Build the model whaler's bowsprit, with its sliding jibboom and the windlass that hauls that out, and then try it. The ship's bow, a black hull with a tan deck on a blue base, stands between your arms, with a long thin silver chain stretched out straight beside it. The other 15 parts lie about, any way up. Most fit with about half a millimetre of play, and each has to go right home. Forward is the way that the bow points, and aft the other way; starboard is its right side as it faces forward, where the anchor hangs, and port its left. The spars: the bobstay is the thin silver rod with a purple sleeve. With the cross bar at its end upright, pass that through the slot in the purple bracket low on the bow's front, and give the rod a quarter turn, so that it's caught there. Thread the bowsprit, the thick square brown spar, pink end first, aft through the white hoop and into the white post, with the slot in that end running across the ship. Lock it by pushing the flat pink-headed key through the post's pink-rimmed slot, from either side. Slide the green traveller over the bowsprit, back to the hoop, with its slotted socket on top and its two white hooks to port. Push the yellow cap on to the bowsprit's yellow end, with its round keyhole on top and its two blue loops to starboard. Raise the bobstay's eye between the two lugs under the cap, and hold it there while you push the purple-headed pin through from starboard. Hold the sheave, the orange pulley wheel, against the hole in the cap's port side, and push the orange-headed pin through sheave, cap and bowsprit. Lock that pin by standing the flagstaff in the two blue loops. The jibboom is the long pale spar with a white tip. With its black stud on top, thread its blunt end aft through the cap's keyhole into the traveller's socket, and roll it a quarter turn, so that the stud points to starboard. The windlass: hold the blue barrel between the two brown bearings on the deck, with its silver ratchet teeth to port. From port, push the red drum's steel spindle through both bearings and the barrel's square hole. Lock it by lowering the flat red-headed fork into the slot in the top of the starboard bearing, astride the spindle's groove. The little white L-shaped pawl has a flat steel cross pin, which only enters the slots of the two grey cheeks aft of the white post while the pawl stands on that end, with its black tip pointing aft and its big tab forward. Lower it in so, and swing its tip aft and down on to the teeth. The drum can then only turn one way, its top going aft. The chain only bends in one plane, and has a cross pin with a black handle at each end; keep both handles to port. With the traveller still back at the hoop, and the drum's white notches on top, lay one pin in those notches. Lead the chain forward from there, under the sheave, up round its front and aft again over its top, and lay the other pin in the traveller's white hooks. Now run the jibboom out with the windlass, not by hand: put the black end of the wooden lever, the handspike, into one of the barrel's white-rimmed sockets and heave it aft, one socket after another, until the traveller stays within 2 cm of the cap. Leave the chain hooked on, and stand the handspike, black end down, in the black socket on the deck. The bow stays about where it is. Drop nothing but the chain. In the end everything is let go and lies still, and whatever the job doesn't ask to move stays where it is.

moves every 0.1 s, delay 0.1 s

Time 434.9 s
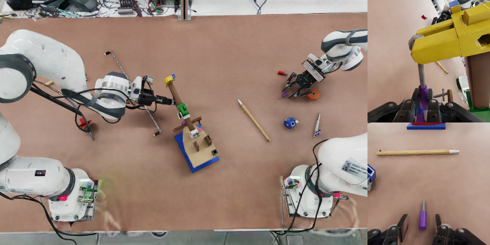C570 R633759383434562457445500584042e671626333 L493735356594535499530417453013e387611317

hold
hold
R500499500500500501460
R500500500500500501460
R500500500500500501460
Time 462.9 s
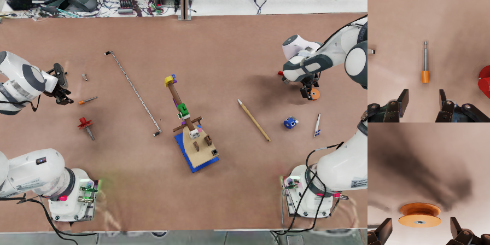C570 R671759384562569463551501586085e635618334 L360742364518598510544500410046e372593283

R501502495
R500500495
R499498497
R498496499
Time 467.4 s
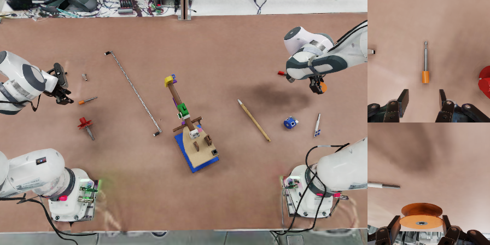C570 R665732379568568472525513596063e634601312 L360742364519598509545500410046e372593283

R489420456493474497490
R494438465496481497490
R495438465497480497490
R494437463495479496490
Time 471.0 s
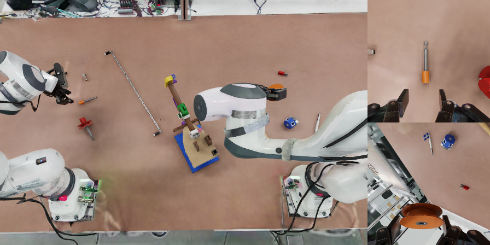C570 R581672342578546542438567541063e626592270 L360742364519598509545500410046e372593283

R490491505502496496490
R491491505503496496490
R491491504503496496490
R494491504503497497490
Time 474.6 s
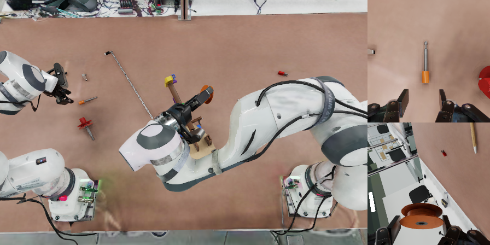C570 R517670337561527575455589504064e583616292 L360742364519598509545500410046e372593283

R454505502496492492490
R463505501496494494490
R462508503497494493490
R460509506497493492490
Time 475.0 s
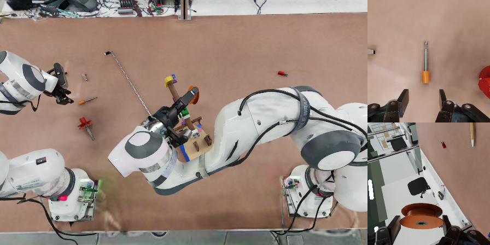C570 R507672338557524579461592500064e577623291 L360742364518598509545500410046e372593283

R455511508497492492490
R463510506497494494490
R462516509496494494490
R461519513496493493490
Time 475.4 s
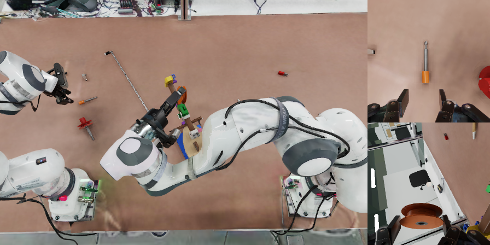C570 R497675339554519582469595498064e570632288 L360742364518598510545500410046e372593283

R457521518496491493490
R465517515497493495490
R468520517497493494490
R469523520497492493490
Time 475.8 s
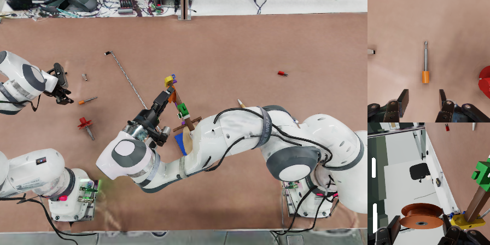C570 R487682343550516585476597495064e565641287 L360742364518598510545500410046e372593283

R467526524497490492490
R473521520497492494490
R475522521498492494490
R474523523498492493490
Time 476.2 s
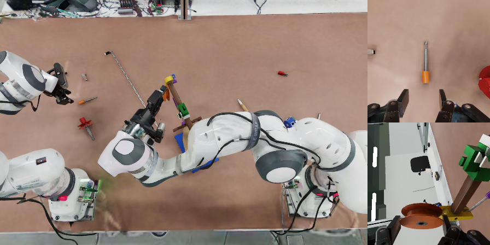C570 R481690349545514588484598493064e562650286 L360742364518598510545500410046e372593283

R472526526498490492490
R476521521498492494490
R477523522499492494490
R476523522499492493490
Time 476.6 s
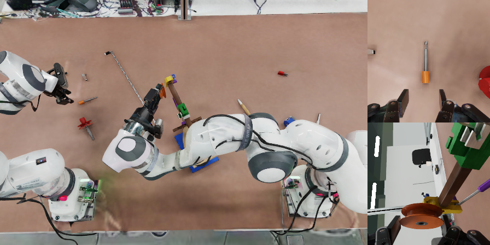C570 R476699356540511591491599492064e560657287 L360742364518598510545500410046e372593283

R475523522499491493490
R477520520499492494490
R486515518499493494490
R493508516499494495490
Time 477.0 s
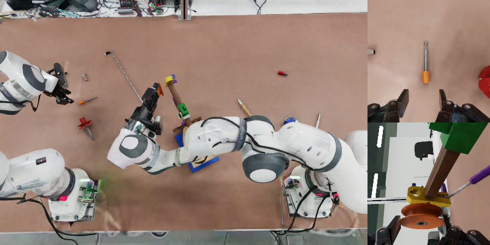C570 R472708362535507593499600493064e559664288 L360742364518598510545500410046e372593283

R496503515498494496490
R498500515498494496490
R498499513498494496490
R500496511498494496490
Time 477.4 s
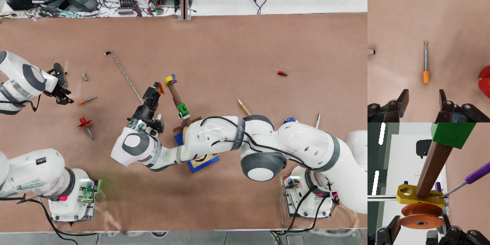C570 R472711365535507594501600493064e559666289 L360742364518598510545500410046e372593283

R501493509498494497490
R502491508499494498490
R503491508499494498490
R503492507499495499490
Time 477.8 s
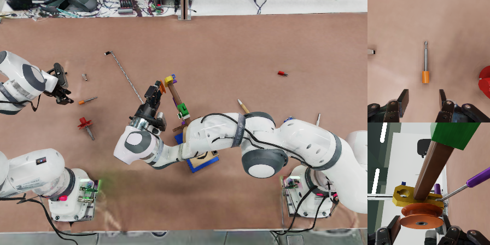C570 R474711367534506594504600492064e560664291 L360742364518598510545500410046e372593283

R501493505499495500490
R499494504499495500490
R498494503498495500490
R498494503498495501490
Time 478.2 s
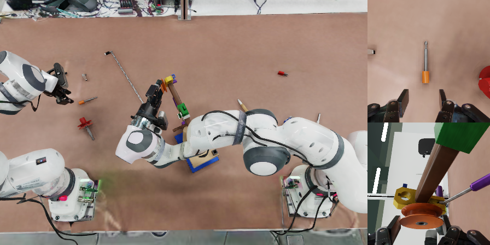C570 R475711368534505594505600493064e560661293 L360742364518598510545500410046e372593283

R498494503498496501490
R499495503499496500490
R501498500499497499490
R502504497
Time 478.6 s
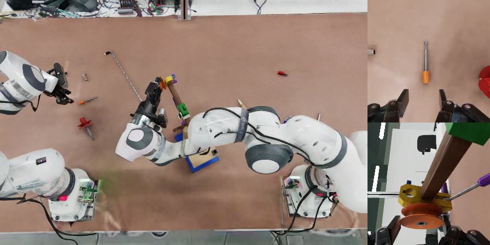C570 R474708370531506595503600493064e561658294 L360742364518598510545500410046e372593283

R503508494
R502509494
R501506496
R500502498
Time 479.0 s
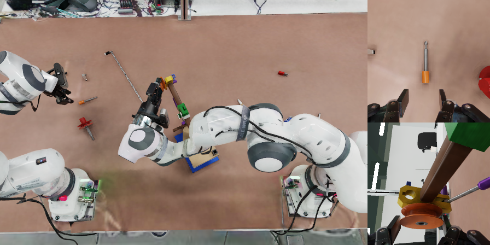C570 R474709369529506595505600492064e562655294 L360742364518598510545500410046e372593283

hold
hold
R498499500
R498499500
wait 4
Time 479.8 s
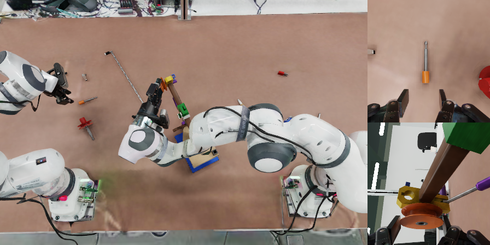C570 R474709368529506595504600492064e562655294 L360742364518598510545500410046e372593283

hold
R500502500
R500503500
R500503500
R502503502
R505502504500500499490
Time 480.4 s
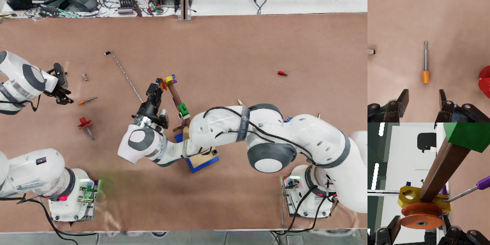C570 R474709368529507595504600492064e562655294 L360742364518598509545500410046e372593283

R504501504
R504500503
R503501502
R503501501
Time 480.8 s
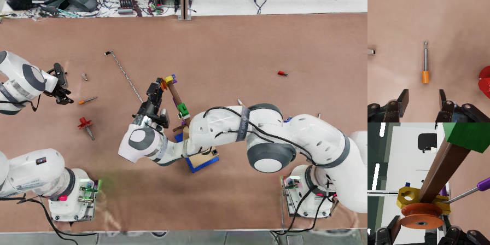C570 R475709369530506595504600492064e562655294 L360742364518598509545500410046e372593283

R502501501
R502501501
R502501501
R502501501
R502501501
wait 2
R500498499
R500497499
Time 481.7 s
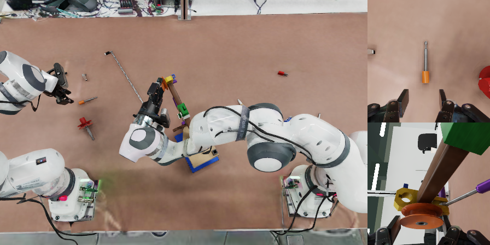C570 R476710370530506595505600492064e562655295 L360742364518598509545500410046e372593283

R500497499
R500497499
R500497500
hold
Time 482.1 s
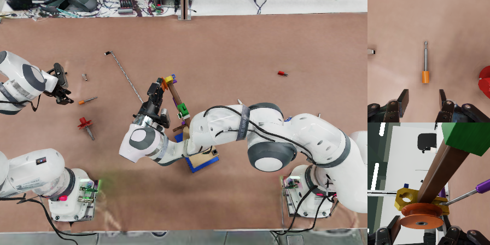C570 R475710369530506595505600492064e562655295 L360742364518598509545500410046e372593283

hold
hold
hold
hold
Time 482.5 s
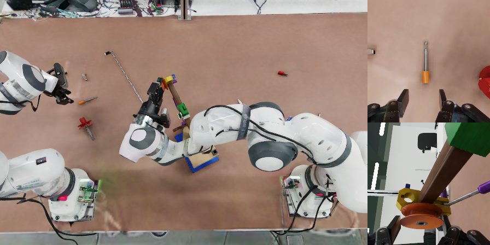C570 R476709369529506595505600492064e562654295 L360742364518598509545500410046e372593283

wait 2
L502514501
L504526502
L506534503
L508537504
L508534505
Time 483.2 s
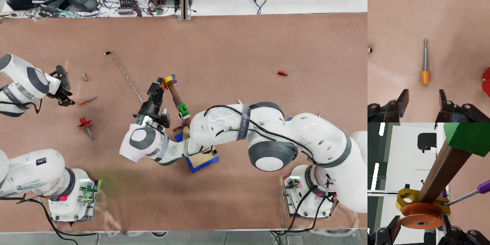C570 R476709369529506595505600492064e562654295 L361747364517598510545501411046e371594287

L508529507
L507519509
L507515511
L506512510
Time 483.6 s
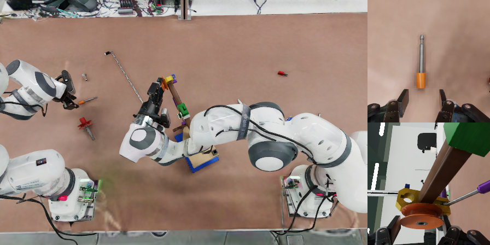C570 R476709369529506595505600492064e562654295 L361754363516598509545500411046e369597295

L506512510
L506511508
L506512508
L507512508
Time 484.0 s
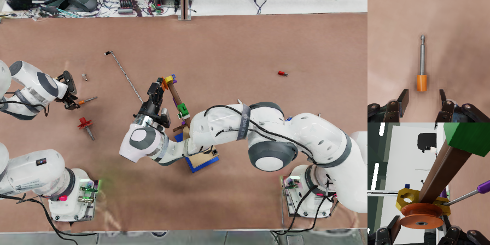C570 R476709369529506595505600492064e562654295 L362757364516598509545500411046e368598297

L506512508
L506511508
L505509508
L505507508
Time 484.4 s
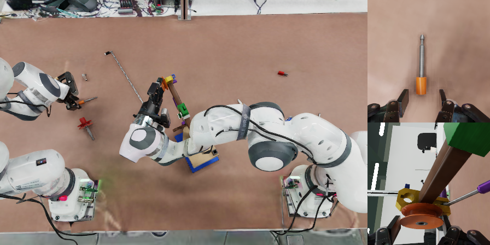C570 R476709369529506595505600492064e562654295 L362759364516598509545500411046e368599300

L504505507
L504504507
L504504506
L504504506
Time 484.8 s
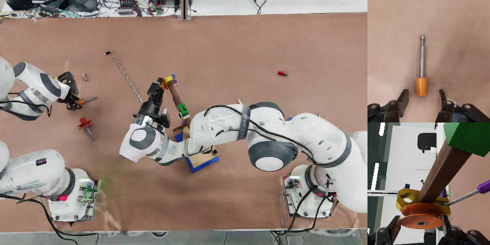C570 R476709369529506595505600492064e562654295 L363759365517598509545500411046e367600300

L503504505
L501503504
L499502502
L498501501
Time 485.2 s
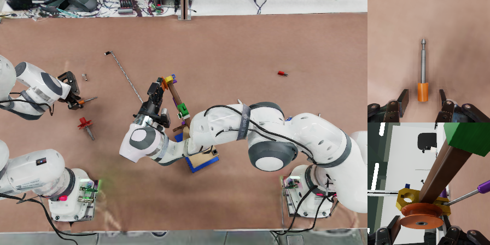C570 R476709369529506595505600492064e562654295 L364760366518598509544500410046e367600302

hold
hold
L501498499
L501498499
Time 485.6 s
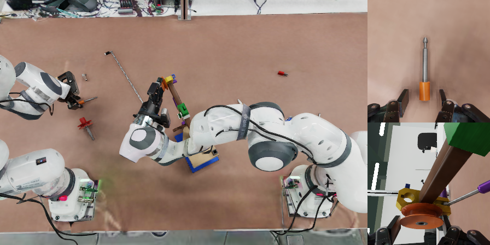C570 R476709369529506595505600492064e562654295 L363761366519598509544500410046e366601302

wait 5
L500499499500500500460
L500499499500500500460
L500499499500500500460
L500499499500500500472
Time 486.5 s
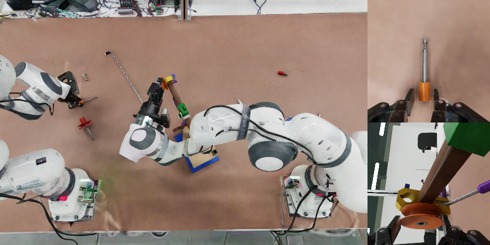C570 R476709369529506595505600492064e562654295 L363761366519598509545500410023e366601302

L501499499500500500485
L501499499500500500485
L501499499500500500485
hold
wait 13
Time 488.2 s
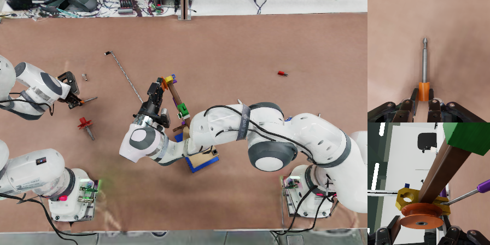C570 R475709369529506595505600492064e562654295 L364760366519598510545500410016e367600301

hold
L500484500499500500490
L501468500498500499490
L512457496490499495490
L521451492483498493490
L529456491480498492490
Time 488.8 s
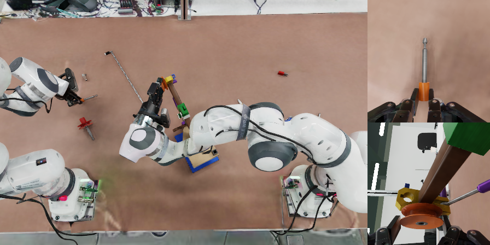C570 R475709369529506595505600492064e562654295 L368751365524597503544491411016e369597295

L532466493480498492490
L526480495483499494490
L525488494482499495490
L527490494480499494490
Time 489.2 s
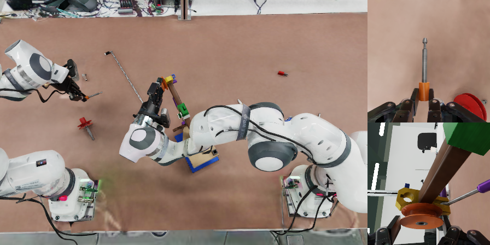C570 R475709369529506595505600492064e562654295 L379741363534593489543474414016e372594289

L522493497482499495490
L525493499481499495490
L528494499480499495490
L525497501482499495490
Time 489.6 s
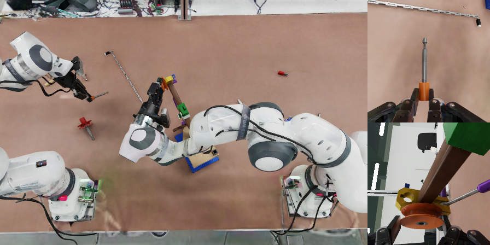C570 R475709369529506595505600492064e562654295 L390735359542587474540457419016e372595290

L527497502481498495490
L531496502480498493490
L528497503481498494490
L531496504481497493490
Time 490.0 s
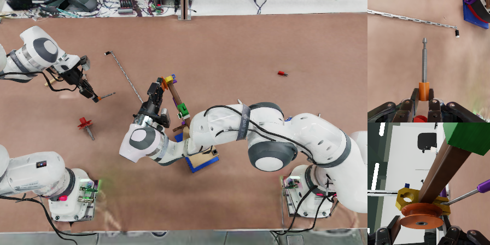C570 R475709369529506595505600492064e562654295 L400730356548579461536442427016e372597295

L534494503479497492490
L529496503481497493490
L530495503480498493490
L533494503479497493490
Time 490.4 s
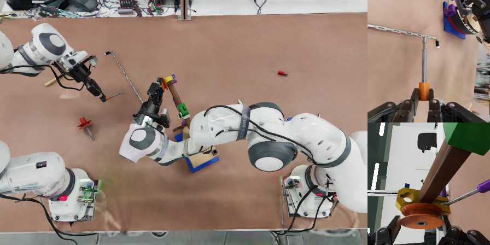C570 R475709369529506595505600492064e562654295 L411725354555566449531427439016e371599301

L529495504481498494490
L531495504481498494490
L533494503479498493490
L528496504481498494490
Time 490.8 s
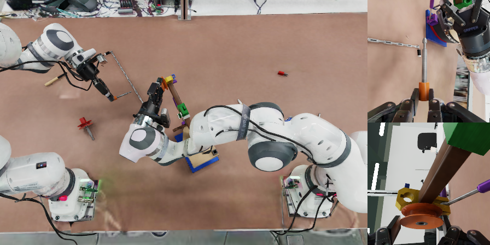C570 R475709369529506595505600492064e562654295 L422720352560552440525416452016e371603307

L530496504480498493490
L532494504479498493490
L528496504481498494490
L530495504480499494490
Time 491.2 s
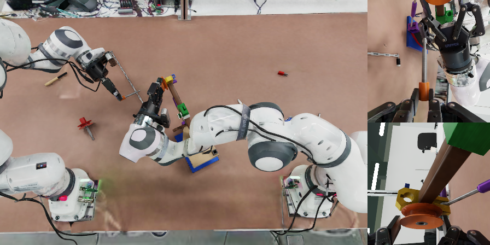C570 R475709369529506595505600492064e562654295 L433714350565536433517407466016e371607313

L531495503479499493490
L528496504481499494490
L526500508482499494490
L522503512484499495490
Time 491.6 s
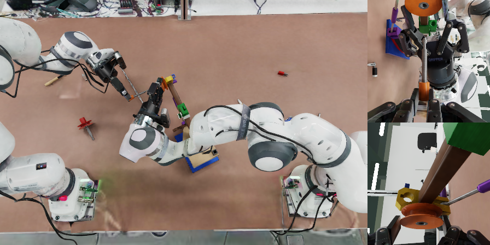C570 R475709369529506595505600492064e562654295 L445709348568518429508402483016e371613320

L519505514485499496490
L515506514486499497490
L511508513488500498490
L508509513491500499490
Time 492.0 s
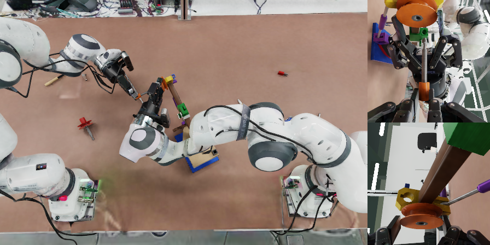C570 R475709369529506595505600492064e562654295 L451707349570507428503400493016e371617325

L506510514493500500490
L506510514494500501490
L505510514494500501490
L505510514494500501490
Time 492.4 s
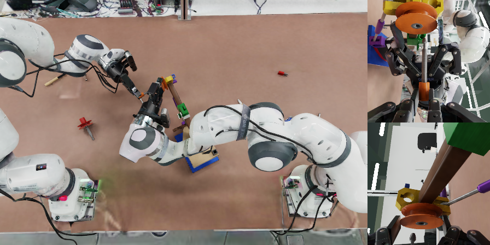C570 R475709369529506595505600492064e562654295 L454707351570505428501400495016e372620327

L503511513494500501490
L501511511494500501490
L499512510495500501490
L497512509495500501490
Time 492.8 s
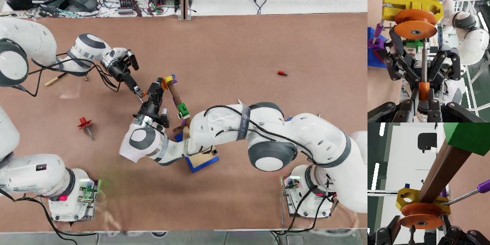C570 R475709369529506595505600492064e562654295 L456707352569504428501400496016e372621328

L497511509495500501490
L497511509495500501490
L496511507496500501490
L496510505497500500490
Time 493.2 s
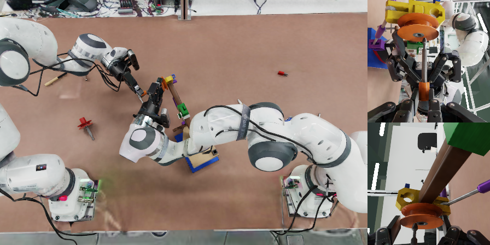C570 R475709369529506595505600492064e562654295 L456708353570503428502400498016e372622329

L495507502
L495505501
L495501499
L496500498
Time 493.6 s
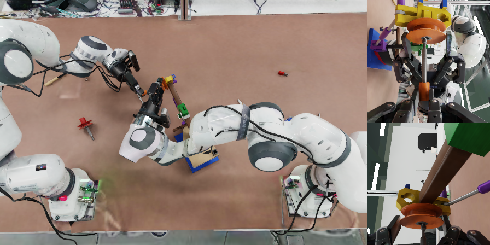C570 R476709369530506595505600492064e562654295 L456710355570499429501400501016e371626331

L497499497
L498499496
L499498496
L500498497
